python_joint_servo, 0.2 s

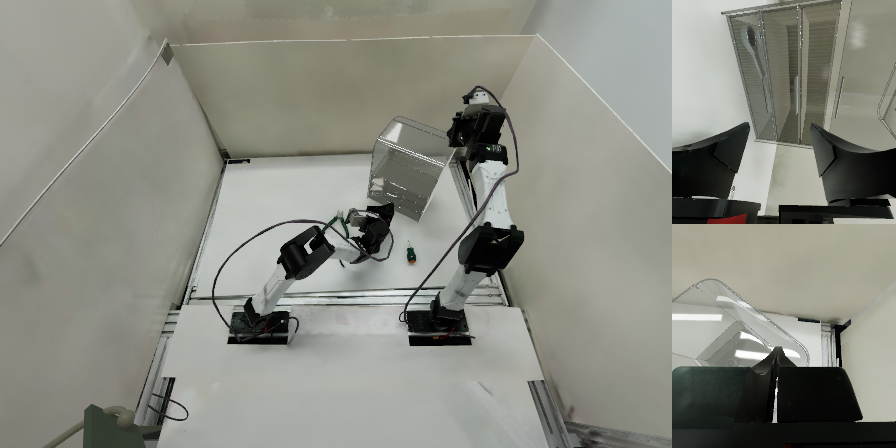R joints -10 104 112 -26 -16 -5, 534 -349 364, 95 12 -29, 13 -99 0, 0. L joints -60 132 78 39 -45 -94, 392 -160 98, 96 -22 -18, 15 -16 98, 79. Camera -182 20 954, 52 2 -85, 0 -100 -2
right.servo_j([-0.168, 1.823, 1.961, -0.451, -0.275, -0.090])
right.gripper.move(0.000)
left.servo_j([-1.039, 2.311, 1.363, 0.674, -0.784, -1.645])
left.gripper.move(0.079)

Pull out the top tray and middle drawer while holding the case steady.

right.servo_j([-0.168, 1.831, 1.954, -0.463, -0.282, -0.097])
left.servo_j([-1.022, 2.347, 1.441, 0.698, -0.782, -1.674])
left.gripper.move(0.080)
